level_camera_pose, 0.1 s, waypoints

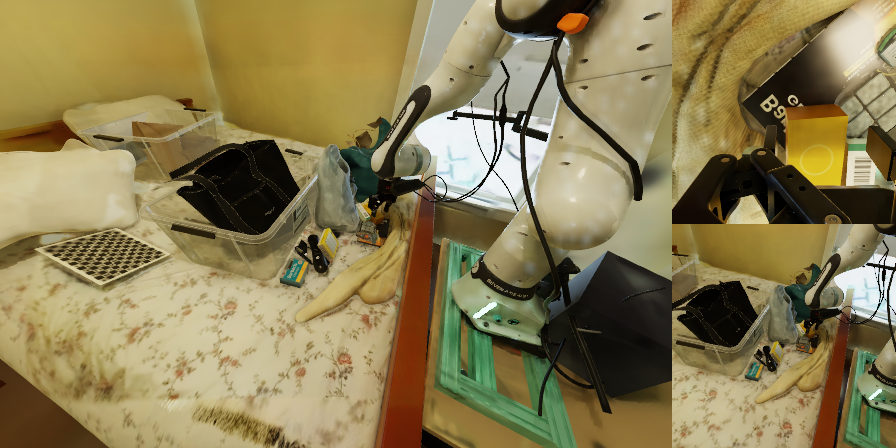R 223 511 728, -2 100 0, -84 -1 -55, 68. Camera 596, 5 63 78, 100 -7 0
R556628432498600500416499445068

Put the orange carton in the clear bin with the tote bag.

R556635432500600500417500445069
